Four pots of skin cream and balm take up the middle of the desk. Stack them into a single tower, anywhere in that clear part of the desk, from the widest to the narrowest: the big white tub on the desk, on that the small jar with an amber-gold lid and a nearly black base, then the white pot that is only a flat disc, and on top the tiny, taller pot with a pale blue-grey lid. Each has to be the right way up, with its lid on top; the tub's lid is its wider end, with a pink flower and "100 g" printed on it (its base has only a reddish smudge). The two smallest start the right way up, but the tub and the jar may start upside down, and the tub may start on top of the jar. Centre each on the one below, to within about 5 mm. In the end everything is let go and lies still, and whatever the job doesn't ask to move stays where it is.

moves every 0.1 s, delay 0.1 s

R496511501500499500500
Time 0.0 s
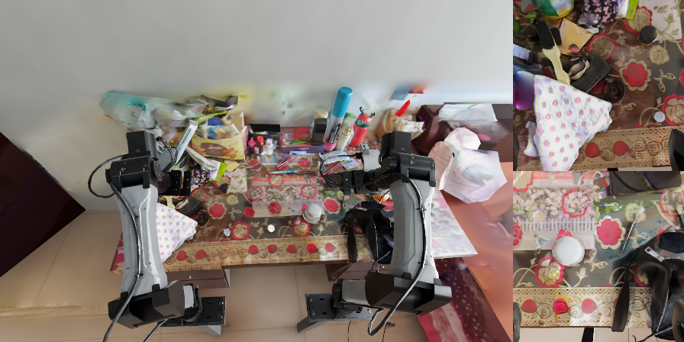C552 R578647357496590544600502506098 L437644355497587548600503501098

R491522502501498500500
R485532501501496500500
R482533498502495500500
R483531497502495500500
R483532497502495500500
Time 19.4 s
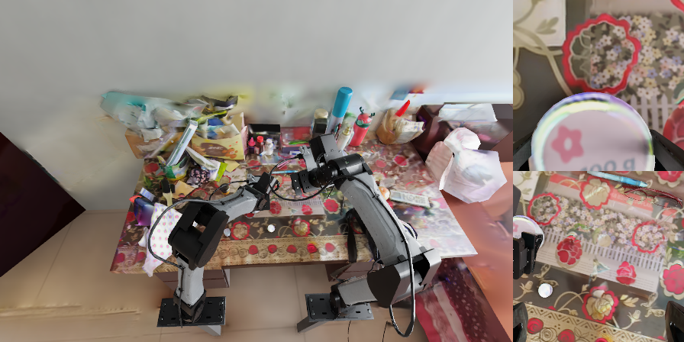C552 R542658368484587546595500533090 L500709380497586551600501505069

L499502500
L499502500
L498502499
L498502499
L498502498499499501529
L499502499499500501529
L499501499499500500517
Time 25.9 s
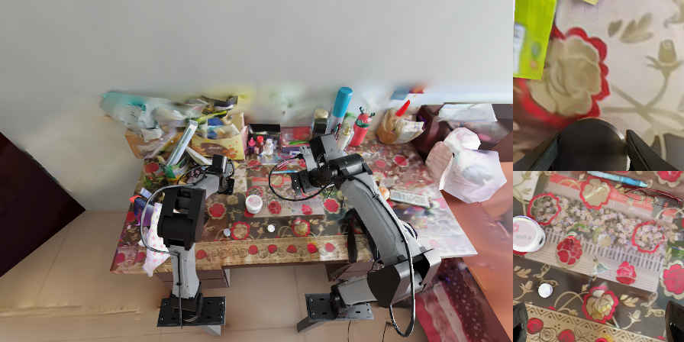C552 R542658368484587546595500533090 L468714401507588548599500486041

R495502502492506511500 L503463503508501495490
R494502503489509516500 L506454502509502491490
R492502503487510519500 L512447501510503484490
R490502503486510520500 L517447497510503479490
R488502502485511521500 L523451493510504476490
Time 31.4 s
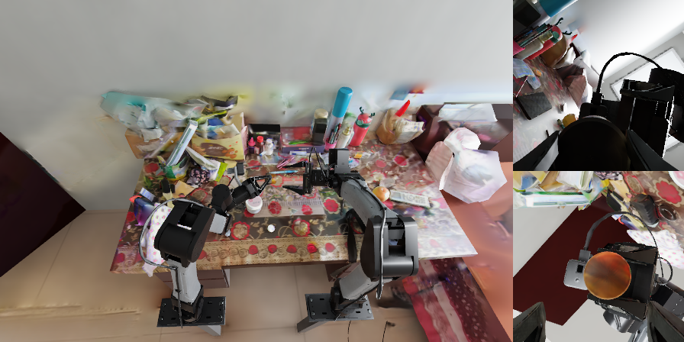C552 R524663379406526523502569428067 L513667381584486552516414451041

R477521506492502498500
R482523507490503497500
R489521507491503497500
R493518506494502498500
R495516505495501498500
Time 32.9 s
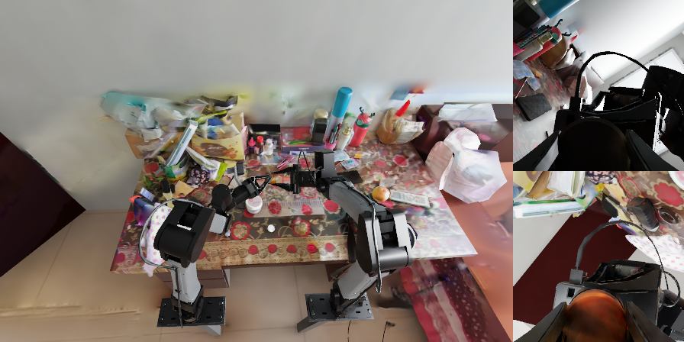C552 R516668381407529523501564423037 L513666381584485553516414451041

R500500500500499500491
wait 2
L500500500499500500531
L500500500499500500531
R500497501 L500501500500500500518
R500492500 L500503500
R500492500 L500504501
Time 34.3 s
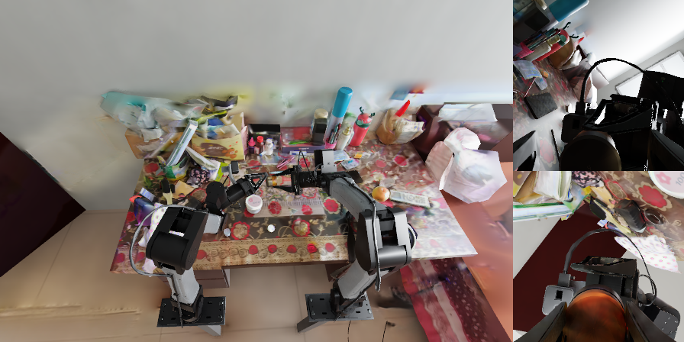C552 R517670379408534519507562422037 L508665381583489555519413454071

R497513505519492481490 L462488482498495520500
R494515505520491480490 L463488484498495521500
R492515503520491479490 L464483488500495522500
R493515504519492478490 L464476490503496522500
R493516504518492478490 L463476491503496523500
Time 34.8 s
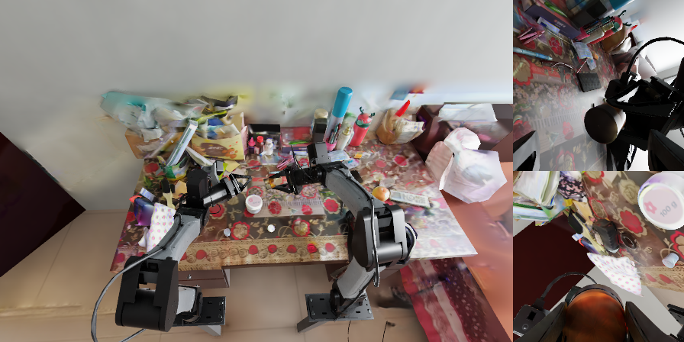C552 R515672379416552516532571437037 L490664374575526560547414478071

R494516505517492478490 L462479492502495524500
R495517505516493478490 L461480493502495525500
R496517505516493477490 L460481493501494525500
R496516505516493477490 L460481493500494525500
R496516505516493477490 L459483493499493525500
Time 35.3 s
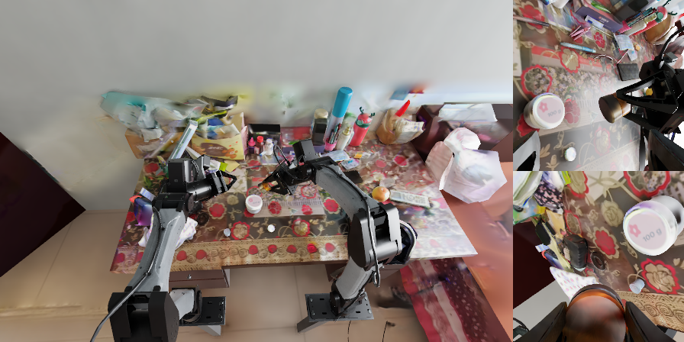C552 R510675378429569517557570457037 L476657368561551560570429489071

R497516505516493477490 L458484493498493526500
R498516505515494476490 L457487492496493526500
R499516506515494476490 L456489493494493526500
R499515507516494476490 L455493493492492526500
R500515507516494476490 L454494493491492525500
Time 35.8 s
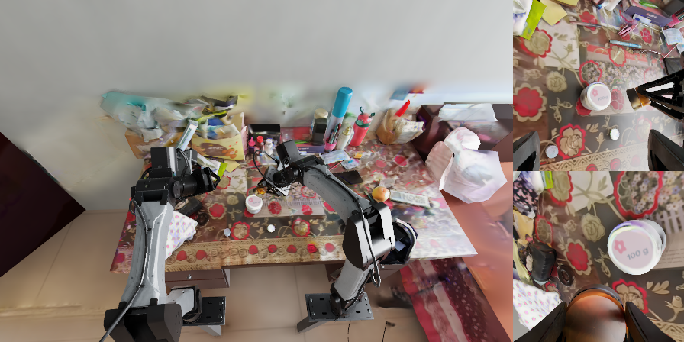C552 R506679377446581523578558477037 L462648362538571560588453500071

R501515506516494476490 L453495491491491525500
R502515507515495477490 L454496491491492525500
R504512507512497482490 L465500495493494519500
R504510508511498483490 L467501496493494517500
R504509507511498484490 L469503494492494515500
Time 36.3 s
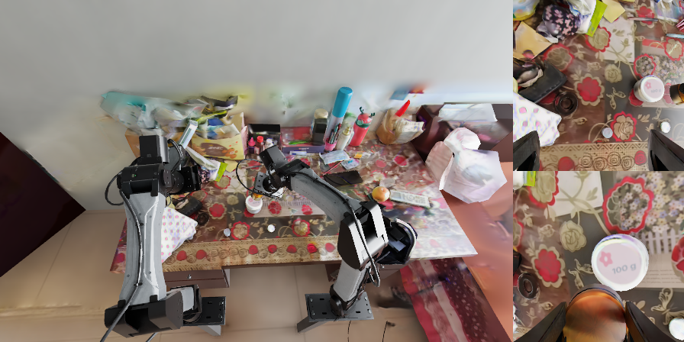C552 R504683376464588531591540494037 L449644357512582555597479510071

R502509506510497484490 L470502494492494514500
R504508506508499488490 L477503497494495510500
R504508507509498487490 L479504498495496509500
R504509507510498486490 L481505497494496508500
R502510506510497485490 L482505497494496507500
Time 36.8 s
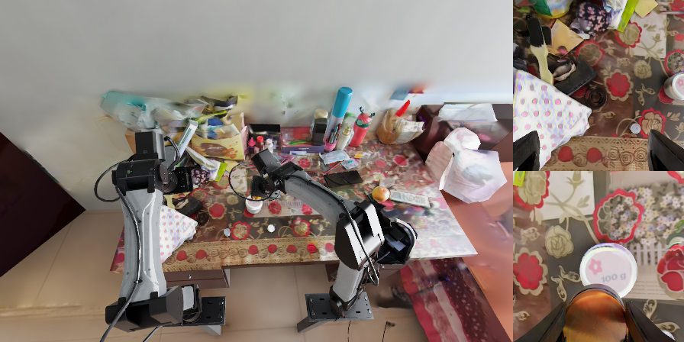C552 R503685377474589537596527503037 L442643355498586551599493515071

R504510505508499487490 L485505499495496506500
R505511506509499486490 L488506500496497504500
R505512506511498485490 L491506500496498502500
R505513505510498485490 L493506500497498501500
R508515502508499485490 L494506501497498501500
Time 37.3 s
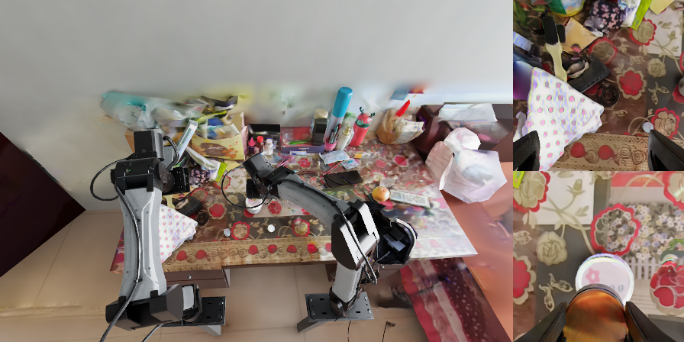C552 R501686378482587546598515511037 L439643355493586550599498517071

R511518502507499485490 L494506501497498501500
R511516502505500488490 L495506501497499501500
R511514501503501490490 L497504500
R510512501502502492490 L499502499
R508512500501502494490
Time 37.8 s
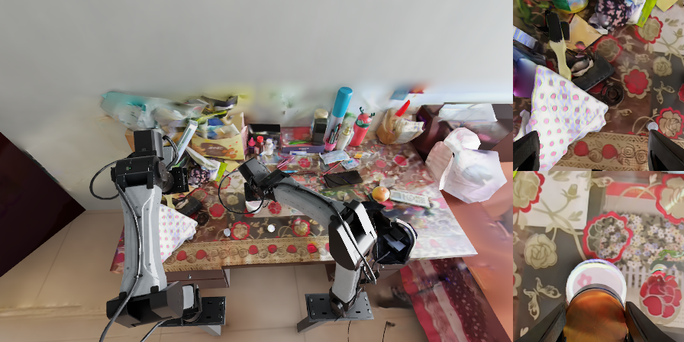C552 R501687378488586550599505515037 L438644355491587548598500518071

R508512500501502494490
R508513500501502494490
R506511500500502495490
R504506500500502497490
R502501500
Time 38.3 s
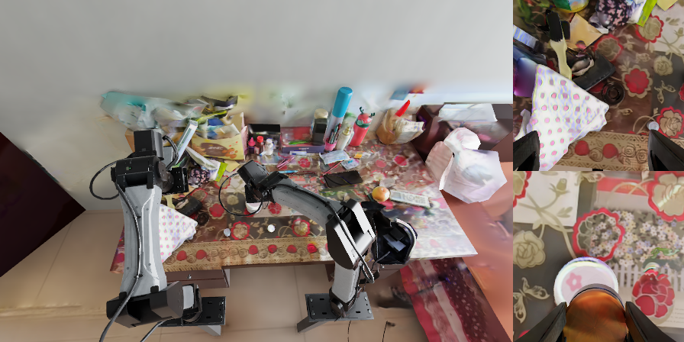C552 R503690378493586551599500514037 L438644355491588547598500518071

hold
hold
hold
hold
R496506502
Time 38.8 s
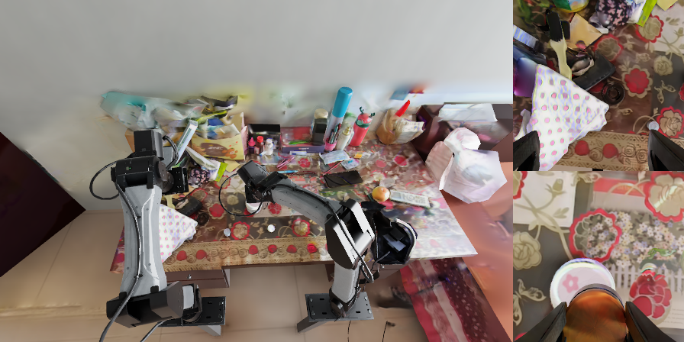C552 R503690378494586551599498514037 L438644355491588547598500518071

R491513505
R488520507
R487523507
R492517505
R496512503
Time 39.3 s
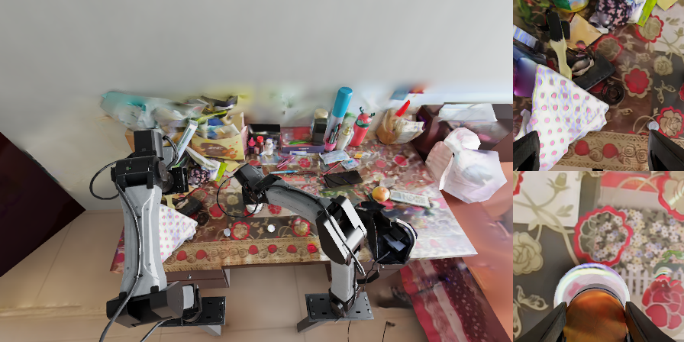C552 R500697380494586551599499514037 L438644355491588547598500518071

R499509502
R499508502
R499506501
R499504501
R499503502
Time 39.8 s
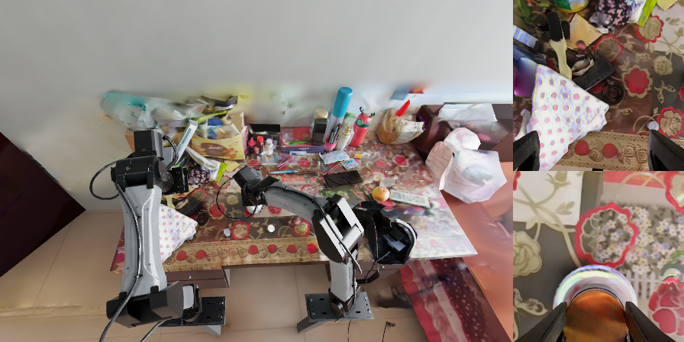C552 R499700380494586551599499514037 L438644355491588547598500518071

R499502502
R499502502
R500502501
hold
hold
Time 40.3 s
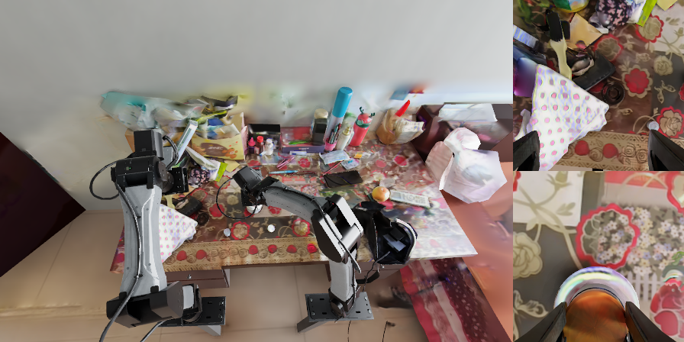C552 R499700381494586551599499513037 L438644355491588547598500518071

R501501500500500500530
R501501500500500500530
R501501500500500500518
hold
hold
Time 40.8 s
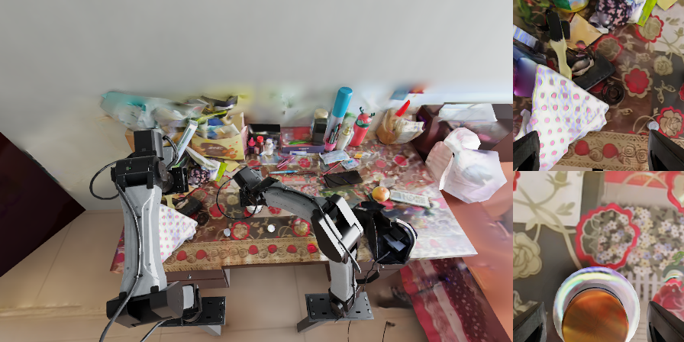C552 R499700381494586551599499513066 L438644355491588547598500518071

hold
R500485501503500503500
R499471501505500505500
R504457494504498505500
R509444488503497504500
R516455480503495504500
R517471475503493504500
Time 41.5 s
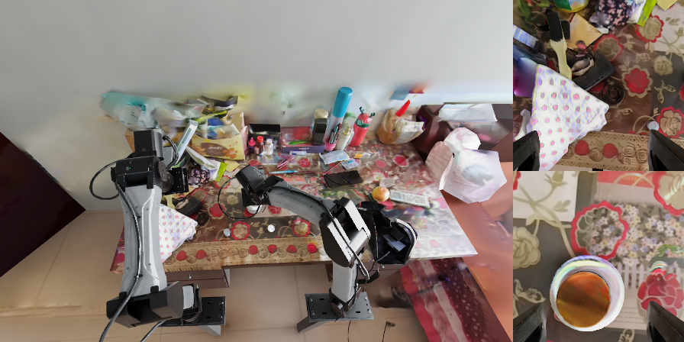C552 R502694378494586551599499514066 L438644355491588547598500518071

R522490468500492502500
R514495476499493501500
R511500478499493502491
R513504476500493503491
R518509469499492502495
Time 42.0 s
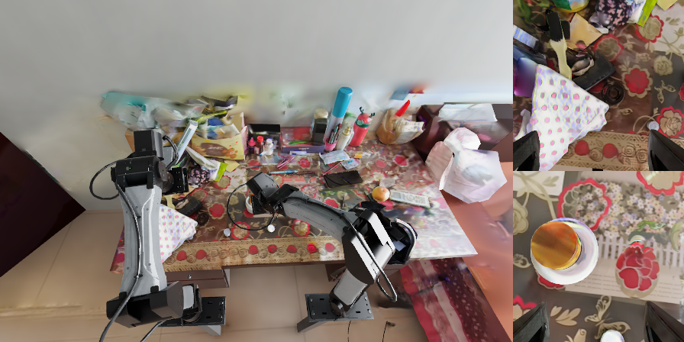C552 R510693368492586551598498519060 L438644355491588547598500518071

R511503477499493502500
R508503480499493502500
R506504481500493503500
R508506479499493502500
R506503482500493503500
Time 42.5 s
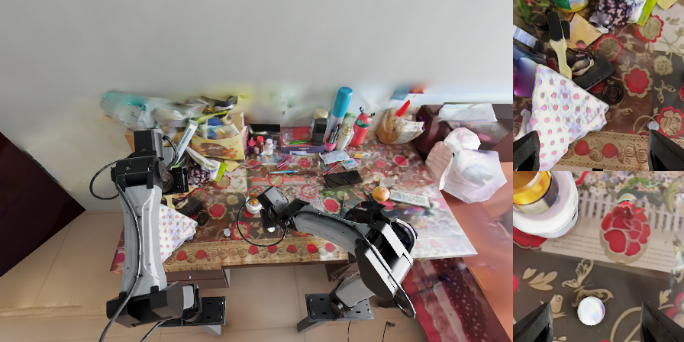C552 R518700358491587548597497523058 L438644355491588547598500518071

R502501485500493503500
R501499487500494503500
R499498490500494503500
R498497491500495503500
R498497492500495503500
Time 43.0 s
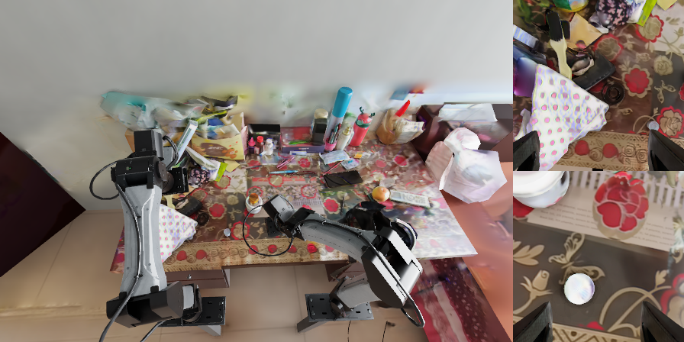C552 R521704354490588547596497527058 L438644355491588547598500518071

R498497492500495503500
R498497492501495503500
R497496493501496503500
R496494494501496503500
R494492496501496504500
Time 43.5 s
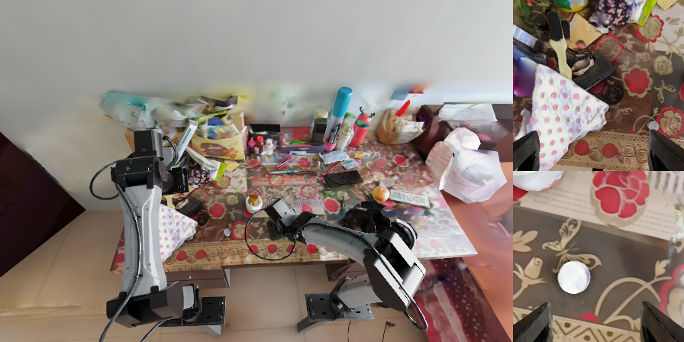C552 R523706352489588546596497528058 L438644355491588547598500518071

R494491498501496504500
R494491498501497504500
R494492498501497503500
R494492498501497503500
R495493498500497503500
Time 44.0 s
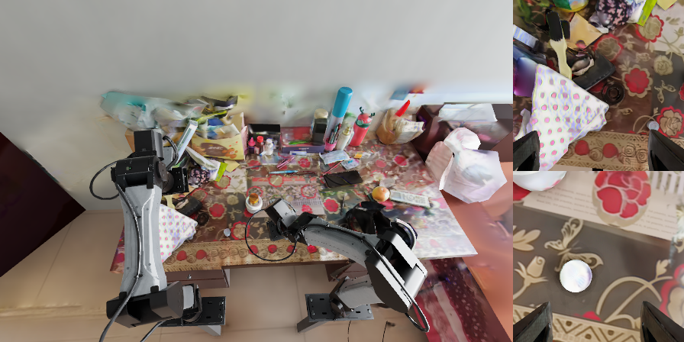C552 R522706351488588547596498529058 L438644355491588547598500518071

R496496498
R498498499
hold
hold
hold
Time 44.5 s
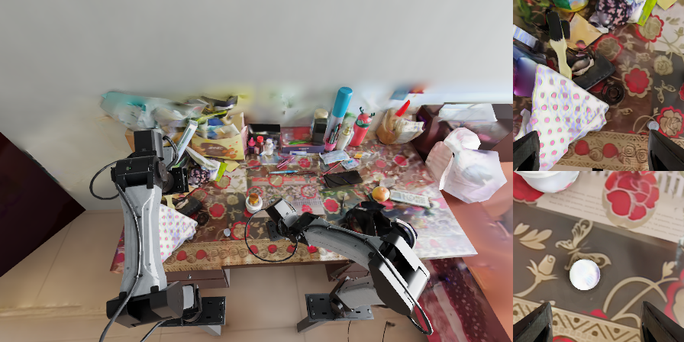C552 R521705351485587546595500532058 L438644355491588547598500518071

hold
R495512506
R490525511
R494527507
R500533502496501495500
R498529504498501497500
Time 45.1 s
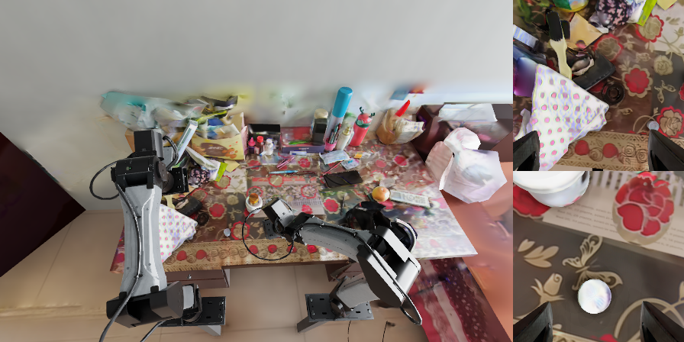C552 R518708354483586548595502532058 L438644355491588547598500518071

R498528504498501497500
R502526501497501496500
R503521500497501496500
R503518500498501497500
R503515500498501497500
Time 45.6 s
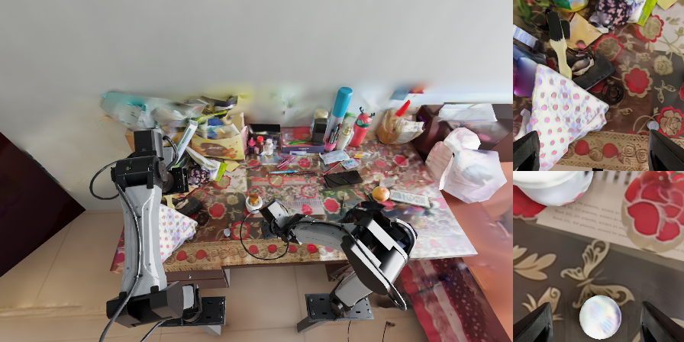C552 R516714356483586548595501532058 L438644355491588547598500518071

R504513499498501497500
R505512498498501497500
R504511498498501497500
R504511498498501497500
R504510498498501497500
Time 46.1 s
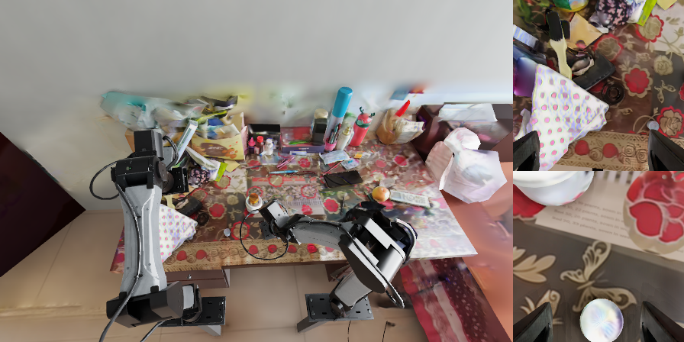C552 R516715356483586548595501532058 L438644355491588547598500518071

R504508499
R503505500
R503503500500501499460
R502501500500501500460
R501500501500500500482
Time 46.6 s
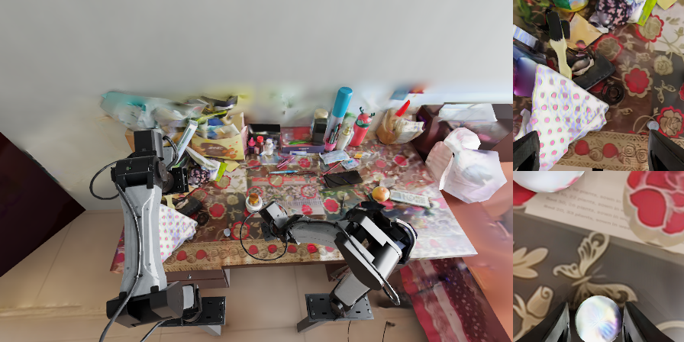C552 R516718356485587546595500532032 L438644355491588547598500518071

R501499501500500500491
R501499501501500500491
R500499501501500500491
R498489503503500502490
R496478505505500505490
R495465506505499505490
